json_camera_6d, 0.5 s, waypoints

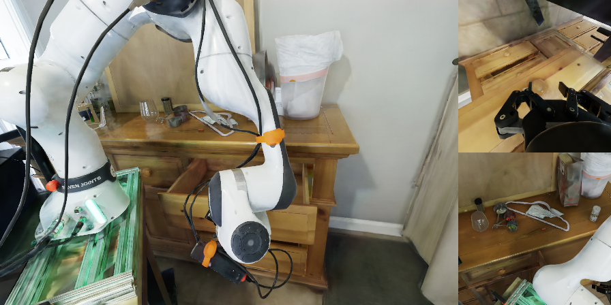R -15 225 707, -16 21 97, -85 -53 -2, 70. Camera 349, -10 -88 -46
{"arm": {"position": [-0.015, 0.225, 0.707], "rotation": [-0.502, 0.825, -0.260, -0.850, -0.525, -0.025], "gripper": 0.070}}

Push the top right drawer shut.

{"arm": {"position": [0.009, 0.217, 0.751], "rotation": [-0.481, 0.840, -0.251, -0.867, -0.499, -0.008], "gripper": 0.070}}
